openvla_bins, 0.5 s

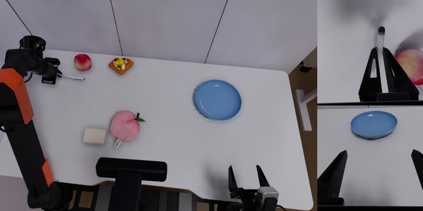R 268 198 641, -2 -83 55, 100 3 8, 85. L -433 -135 903, 4 6 100, 12 -99 5, 8. Camera 809, 1 -43 -90

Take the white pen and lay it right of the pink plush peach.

115 111 117 112 125 105 207 160 136 95 134 132 134 0
